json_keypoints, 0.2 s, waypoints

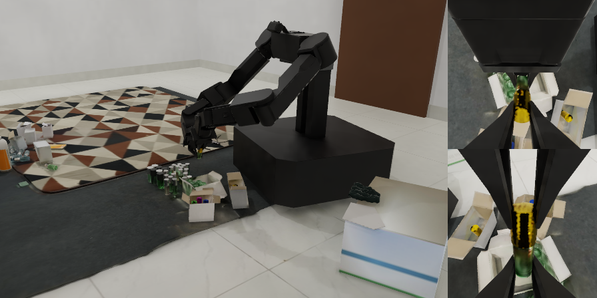R 445 -17 203, 0 81 -58, 100 -1 0, 17. L 446 17 253, 1 -49 -87, -100 0 -1, 17. Camera 954 1681 879, -33 -88 -34, -94 35 0
{"right": {"points": [445.0, -114.5, 272.1, 426.9, -16.6, 202.5, 464.0, -16.8, 202.5]}, "left": {"points": [444.9, 76.0, 357.7, 426.9, 16.7, 253.3, 464.2, 16.6, 253.6]}}

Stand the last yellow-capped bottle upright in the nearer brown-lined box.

{"right": {"points": [445.3, -119.2, 274.6, 410.3, -20.8, 206.0, 480.0, -20.8, 205.8]}, "left": {"points": [445.3, 81.5, 354.1, 430.6, 22.4, 249.7, 460.9, 22.2, 249.9]}}
